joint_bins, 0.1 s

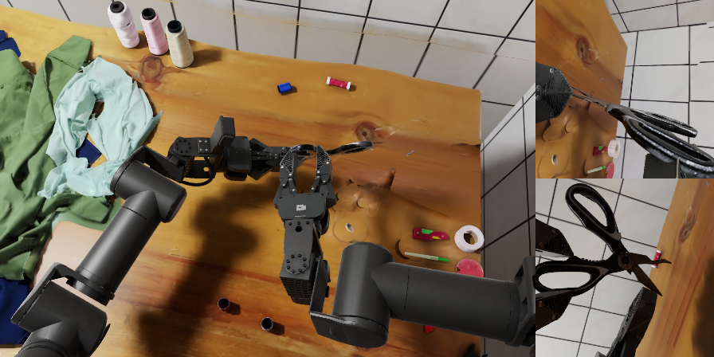R joints -80 -46 97 -128 97 -9 81, 534 -66 224, 97 3 -25, -10 96 -25, 40. L joints -41 13 -33 -63 15 9 -56, 588 -58 101, 24 -94 -25, -97 -24 0, 0. Camera 150 -49 949, 41 5 -91, 12 -99 0

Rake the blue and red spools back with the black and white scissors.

128 128 128 128 128 128 128 61 124 128 120 133 135 125 133 0
